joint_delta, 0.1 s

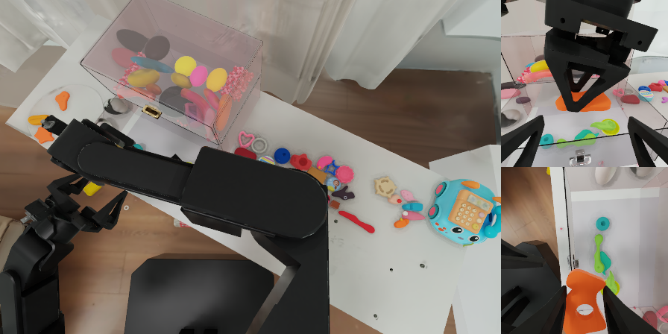R joints -79 6 88 -82 -79 -15 74, 473 101 189, 14 23 -96, 87 -50 1, 37. L joints 1 -11 -1 114 25 -27 -33, 422 119 185, 81 -57 -10, -58 -81 -2, 87. Camera 339 -188 686, 24 0 -97, 2 -100 1

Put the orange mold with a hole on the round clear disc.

R500500500500500500500494 L537519483460482501509502
